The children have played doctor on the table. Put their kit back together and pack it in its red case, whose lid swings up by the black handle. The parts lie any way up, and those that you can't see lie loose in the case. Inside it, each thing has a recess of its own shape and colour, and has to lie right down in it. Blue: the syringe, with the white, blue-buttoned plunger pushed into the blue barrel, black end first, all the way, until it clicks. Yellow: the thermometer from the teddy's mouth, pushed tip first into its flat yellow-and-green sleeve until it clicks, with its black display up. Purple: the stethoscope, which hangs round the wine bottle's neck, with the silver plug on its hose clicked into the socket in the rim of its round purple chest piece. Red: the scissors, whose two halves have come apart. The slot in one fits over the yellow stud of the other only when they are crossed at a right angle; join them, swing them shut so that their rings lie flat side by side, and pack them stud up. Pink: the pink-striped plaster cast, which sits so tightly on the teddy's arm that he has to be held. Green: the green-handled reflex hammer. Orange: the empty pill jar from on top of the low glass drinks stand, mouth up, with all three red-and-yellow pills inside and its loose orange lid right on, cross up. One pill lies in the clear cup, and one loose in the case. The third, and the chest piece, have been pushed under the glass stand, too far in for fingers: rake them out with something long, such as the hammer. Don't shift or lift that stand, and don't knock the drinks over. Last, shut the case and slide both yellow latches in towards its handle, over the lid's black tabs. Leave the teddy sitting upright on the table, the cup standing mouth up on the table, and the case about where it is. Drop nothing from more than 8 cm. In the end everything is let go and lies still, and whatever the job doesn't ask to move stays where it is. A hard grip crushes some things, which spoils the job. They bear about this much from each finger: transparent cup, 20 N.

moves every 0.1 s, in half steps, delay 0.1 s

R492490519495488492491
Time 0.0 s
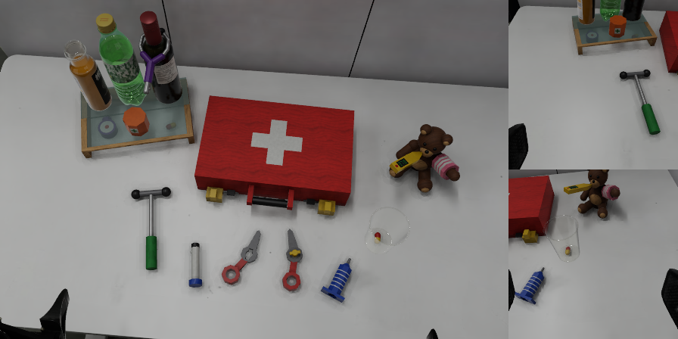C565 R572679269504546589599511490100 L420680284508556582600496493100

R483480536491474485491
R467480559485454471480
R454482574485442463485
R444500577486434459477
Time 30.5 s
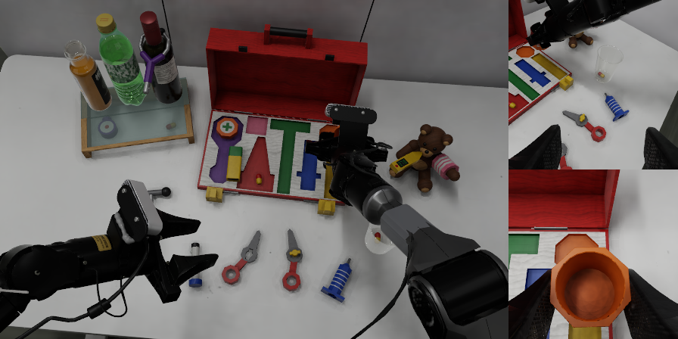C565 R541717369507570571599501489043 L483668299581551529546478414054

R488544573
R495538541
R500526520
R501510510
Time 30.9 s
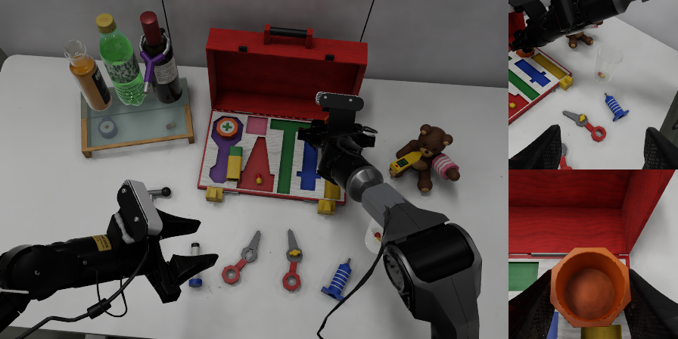C565 R539726378509570571599499489043 L483668299581551529546478414054

R497500510
R497496508
R497494506
R497490506
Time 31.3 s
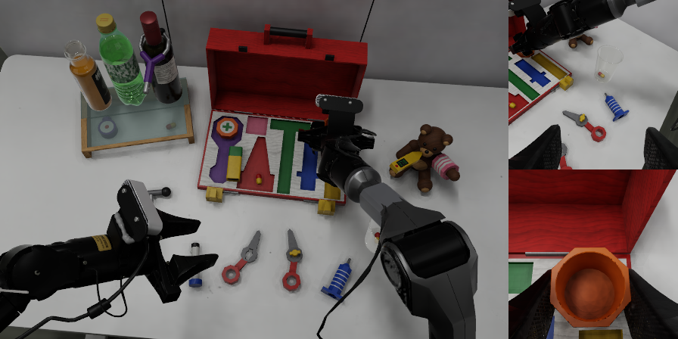C565 R539728379509570571599499488043 L483668299581551529546478414054

R497490506
R497490506
R496492504
R498494502
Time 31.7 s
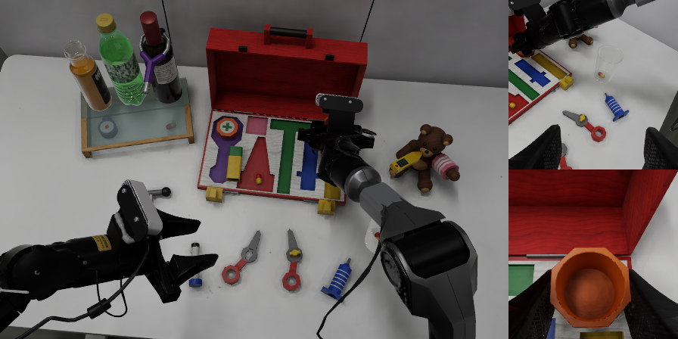C565 R539728379509569571599500488043 L483668299581551529546478414054

R498496502
hold
hold
hold
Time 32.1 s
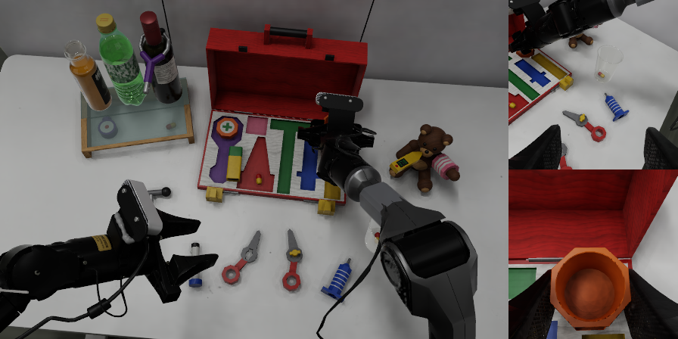C565 R539727380509569572599500488043 L483668299581551529546478414054

hold
R500504498
R502508498498500500490
R502508498
R502508498
R502512498
R502518498
R502522498
R502524498
R504518498
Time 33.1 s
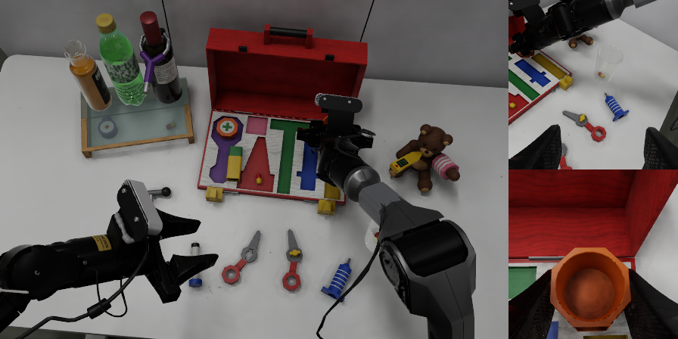C565 R539729380508569572599501488043 L483668299581551529546478414054

R504514496
R504510496
R504510496
R504510496498500498515
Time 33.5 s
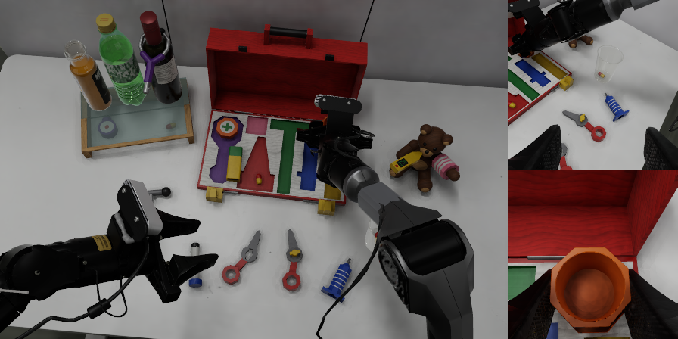C565 R539729380508569572599501488043 L483668299581551529546478414054

R504510496498500498515
R504510496498500500513
R504510496
R504508496
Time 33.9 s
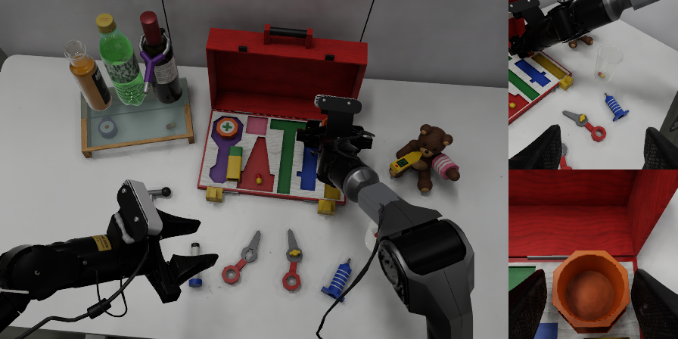C565 R539730380508569572599501488057 L483668299581551529546478414054

R502506496
hold
hold
hold
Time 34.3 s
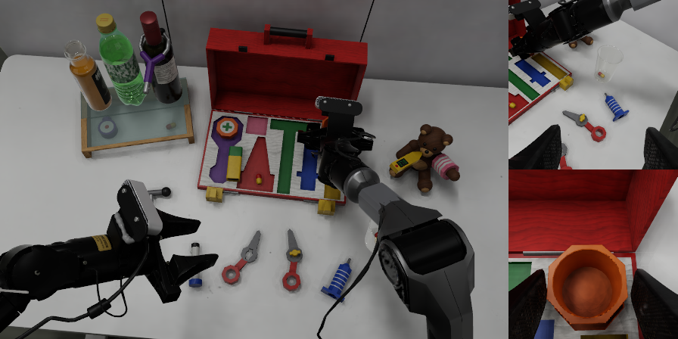C565 R539731380508570571599501488057 L483668299581551529546478414054

hold
R500490500
R500482500
R500476500
R500466502
R498448504
R498432504
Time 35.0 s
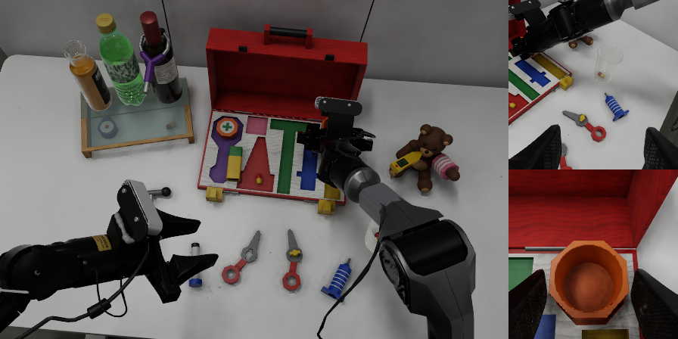C565 R539730379507571570599501489057 L483668299581551529546478414054

R522430494504498498500
R543436482504494496500
R573438464503490494505
R592438448503488494505
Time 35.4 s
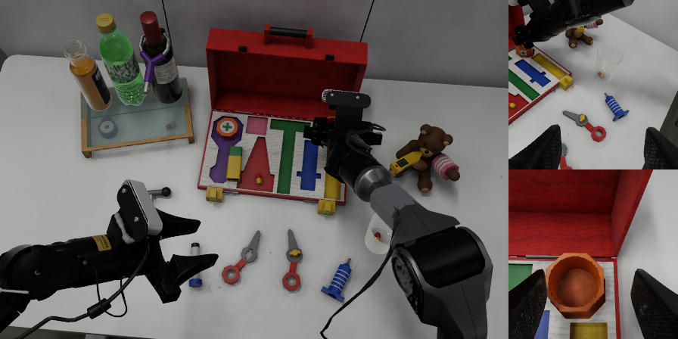C565 R543722377507570571600499490058 L483668299581551529546478414054

R595430440507486493506
R591424438511484491500
R587424434513484489505
R584424432515484487500
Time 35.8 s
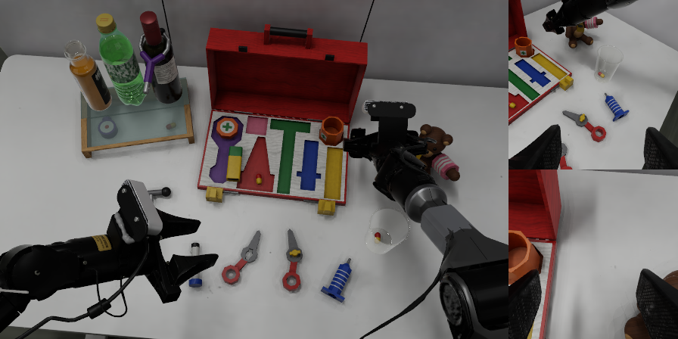C565 R560712366506569573600496496065 L483668299581551529546478414054

R582426427515486485505
R580428425517486484500
R575430419519486482506
R575434415520484478505
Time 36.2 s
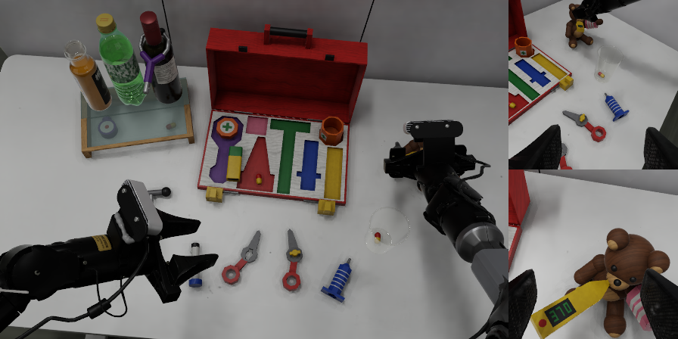C565 R574702354506563578599489502071 L483668299581551529546478414054

R566446404518482474508
R561460396518480472506
R541492390514474473508
R525518391512470475506
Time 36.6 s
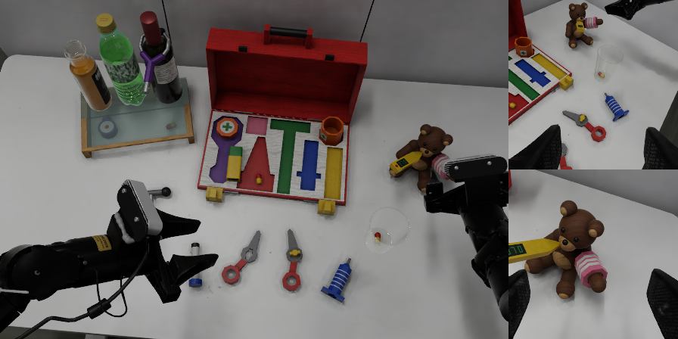C565 R586695337506556583597476510080 L483668299581551529546478414054

R490546403507466489505
R464564413504464502500
R435568425504462518500
R420564431504464526500
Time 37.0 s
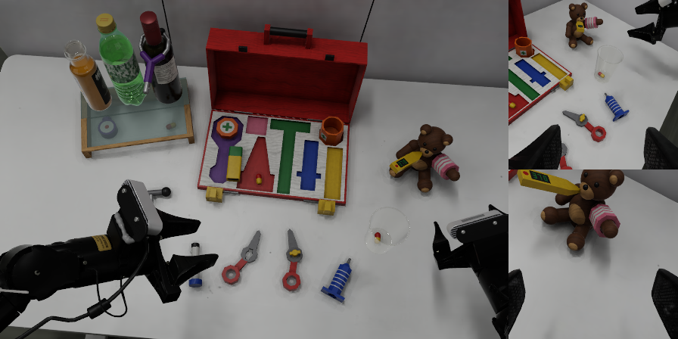C565 R586705319493555583593473525086 L483668299581551529546478414054

R402552436508468541500
R392538437509472553500
R410526476510482543500
R431518512510488527500
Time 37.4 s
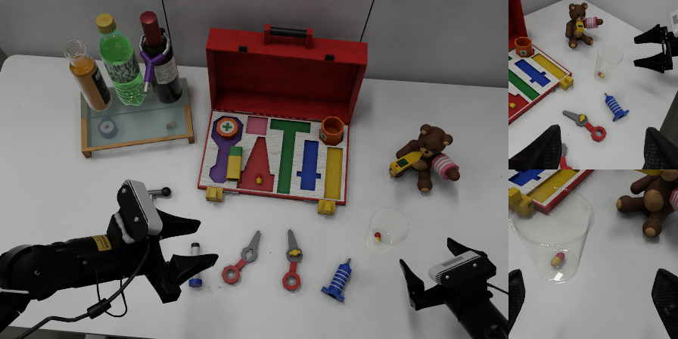C565 R571715308467549581591495541086 L483668299581551529546478414054

R463514535509496511500
R482512542506502503500
R492506529
R500498520
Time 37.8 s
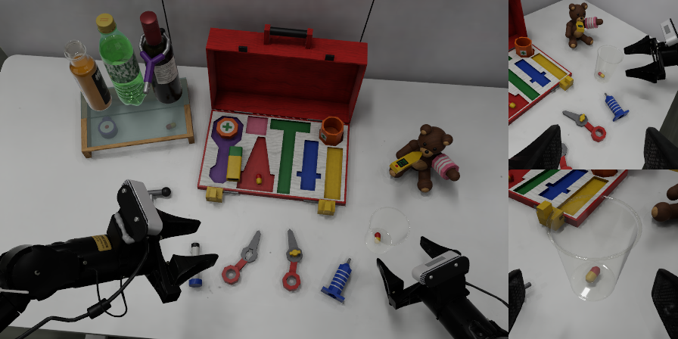C565 R563718311460544580590503544086 L483668299581551529546478414054

R503494514506500497500
R501492512
R501492512
R501492512
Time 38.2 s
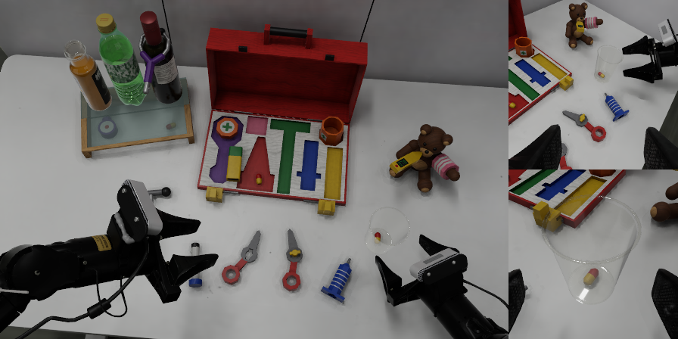C565 R563719312460544581590502543086 L483668299581551529546478414054

R503494510
R503496506
hold
hold
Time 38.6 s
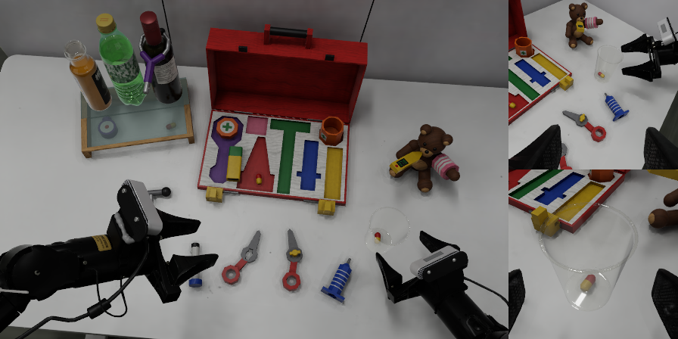C565 R563718313460543581590501544086 L483668299581551529546478414054

hold
R493508517
R488514529
R488514529
R492514527
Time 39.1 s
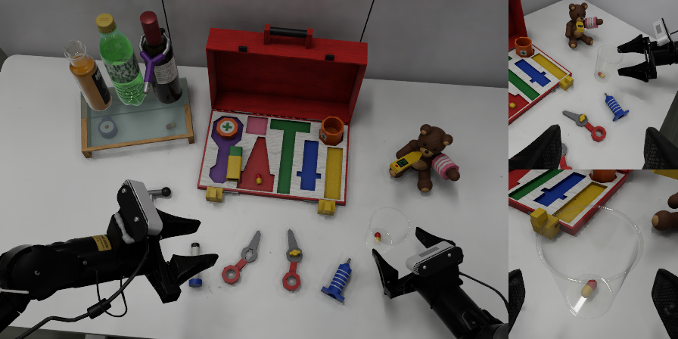C565 R562719316460543581590501544086 L483668299581551529546478414054

R492512525
R492510523
R495506514
R495506510
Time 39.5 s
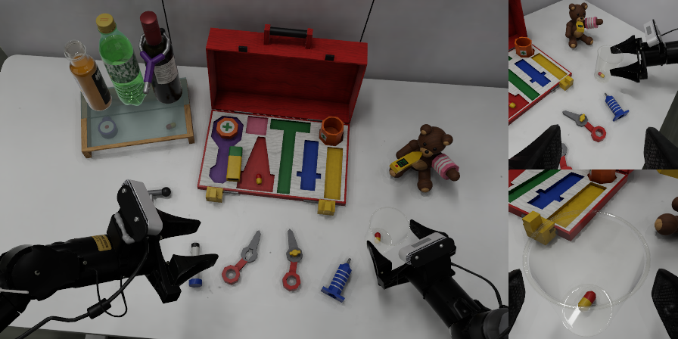C565 R560721320460543581590501544086 L483668299581551529546478414054

R495506510
R493506515
R497504510
R497504510
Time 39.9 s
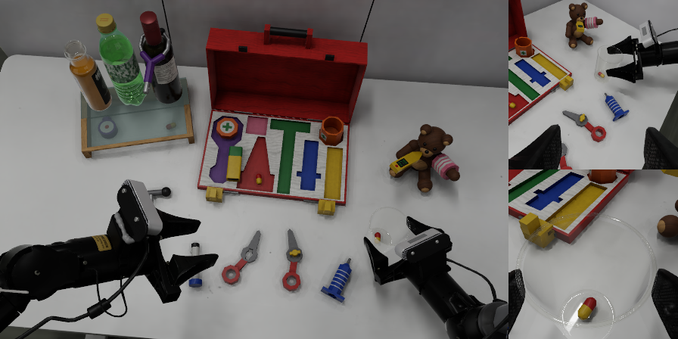C565 R559722322460543581590501544086 L483668299581551529546478414054

R497504508
R497504506
R498502504
hold
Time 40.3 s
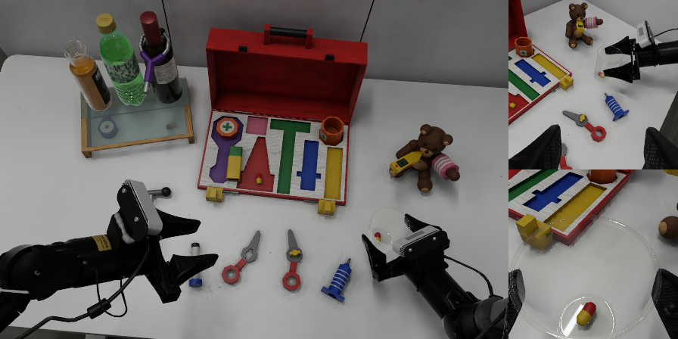C565 R559723323460543581590501543086 L483668299581551529546478414054

hold
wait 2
R500500500500500500495
R500500500500500500495
R500500500500500500495
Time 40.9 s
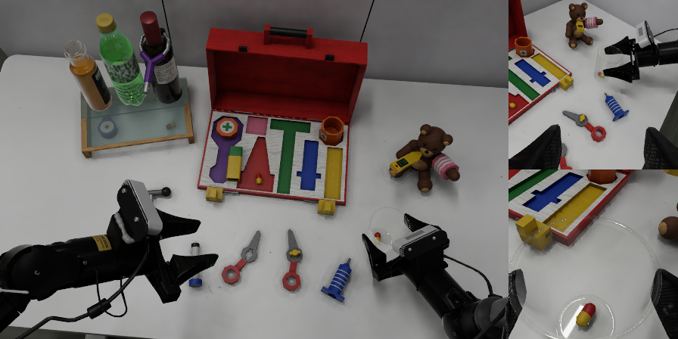C565 R559723323460543581590501543083 L483668299581551529546478414054

R500500500500500500495
R500500500500500500495
R500500500500500500495
R500500500500500500495
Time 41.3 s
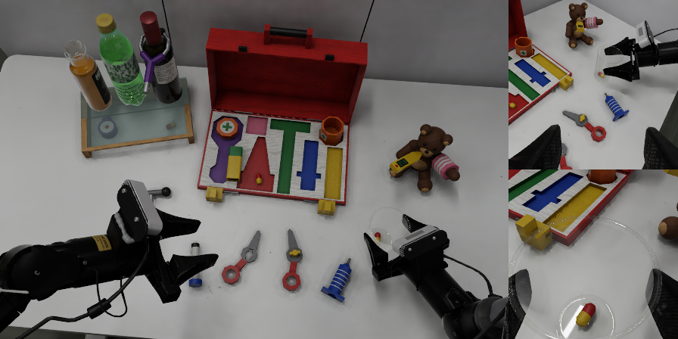C565 R559723323460543581590501543076 L483668299581551529546478414054

hold
hold
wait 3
R500500500500500500495
R500500500500500500495
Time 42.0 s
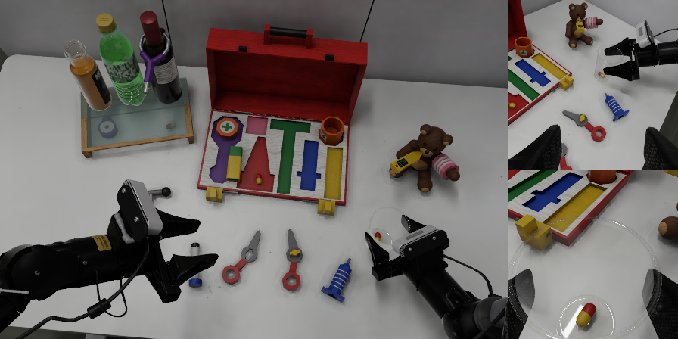C565 R559723323460543581590501543072 L483668299581551529546478414054

R500500500500500500495
R500500500500500500495
hold
hold
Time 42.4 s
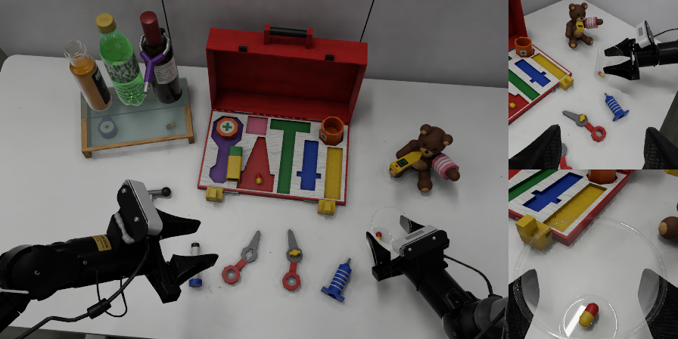C565 R559723323460543581590501543067 L483668299581551529546478414054

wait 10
R500484498
R500466498
R501458516488508505500
R501460532479516510500
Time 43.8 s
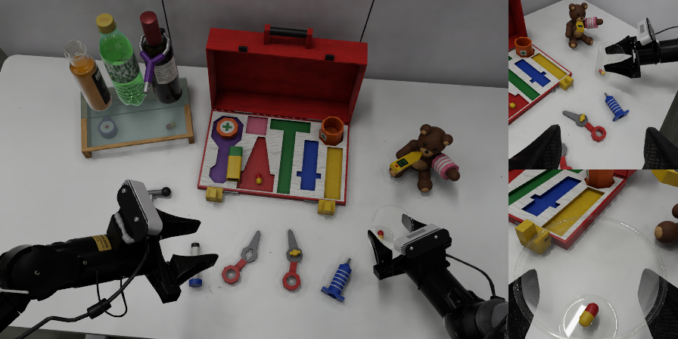C565 R559720324461543582590501543067 L483668299581551529546478414054

R502472542464534519500
R504482542456548526500
R503482538454560530500
R503476536457566532500
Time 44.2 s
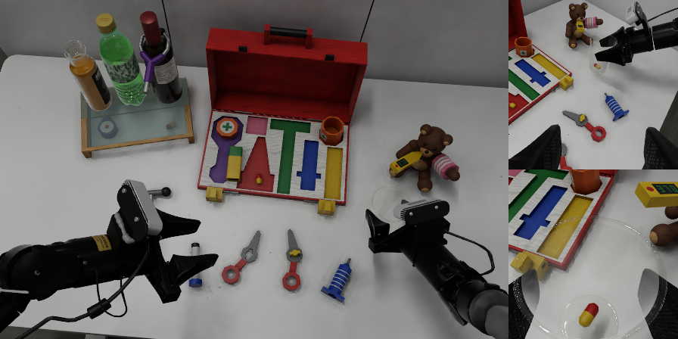C565 R558716331470554578595515526067 L483668299581551529546478414054

R494464545461568534500
R487458555463570533500
R470452573469568533500
R459456584473566532500
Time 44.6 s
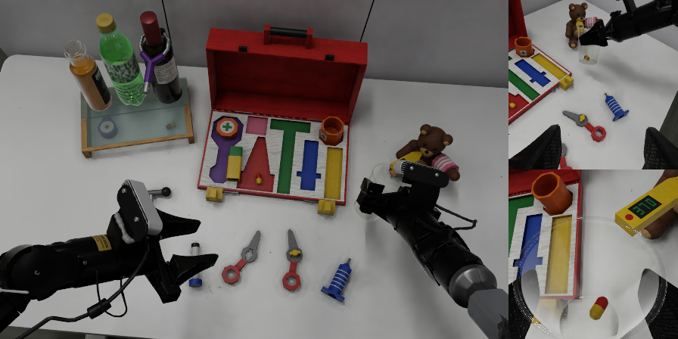C565 R555709340486567573593534487067 L483668299581551529546478414054

R447468589478560528500
R444476591482552524500
R437488588486544521500
R433494586488540519500
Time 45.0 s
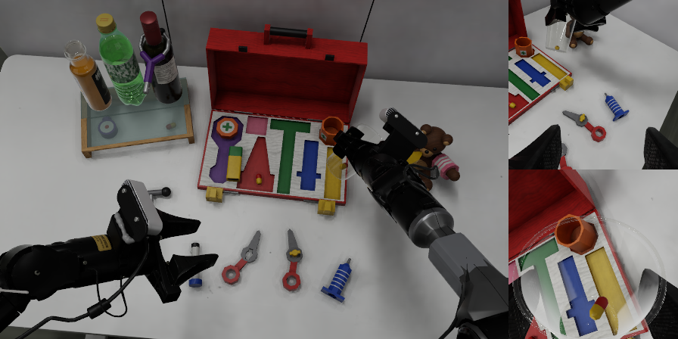C565 R545704357497573568577545455067 L483668299581551529546478414054

R427506583488538519500
R423514579490536519500
R427524567490532521500
R435530556490528521500
